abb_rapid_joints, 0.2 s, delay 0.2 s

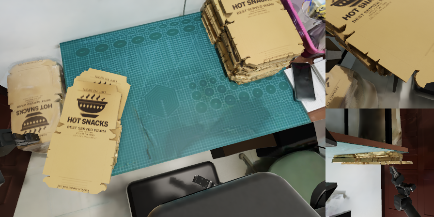R joints 57 -21 7 -111 108 -23 -47, 94 -67 58, 64 77 0, 0 0 100, 56. L joints 63 115 22 -71 -53 -50 26, 365 440 89, 14 -51 -85, -22 82 -53, 0. Camera 159 39 814, 26 -7 -96, -25 -97 0
T_ROB_R: MoveAbsJ [56.9,-20.6,7.4,-111.1,107.5,-23.3,-47.1], vmax, fine, tool0;
T_ROB_R: g_MoveTo 55.7;
T_ROB_L: MoveAbsJ [63.3,114.9,21.9,-71.5,-53.5,-50.0,26.2], vmax, fine, tool0;
T_ROB_L: g_MoveTo 0.0;

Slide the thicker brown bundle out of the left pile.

T_ROB_R: MoveAbsJ [56.9,-20.7,7.5,-111.1,107.4,-23.2,-47.0], vmax, fine, tool0;
T_ROB_R: g_MoveTo 54.2;
T_ROB_L: MoveAbsJ [70.3,117.7,22.4,-68.9,-52.3,-45.2,29.0], vmax, fine, tool0;
